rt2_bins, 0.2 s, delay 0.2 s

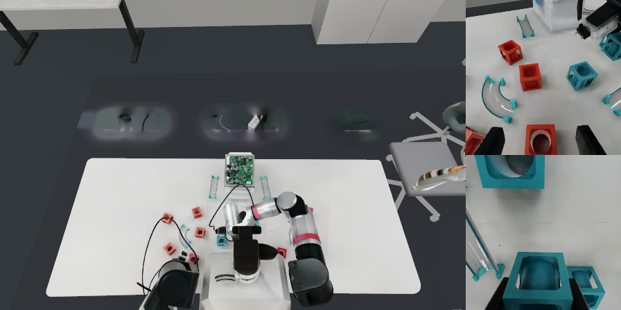R 247 -2 78, -1 -18 -98, 100 -3 0, 45. L 127 248 117, 79 -31 -53, -37 -93 0, 67. Camera -89 17 1425, 51 2 -86, 0 -100 -2

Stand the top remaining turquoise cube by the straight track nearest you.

0 128 128 124 128 128 128 160 128 128 128 128 128 128 57
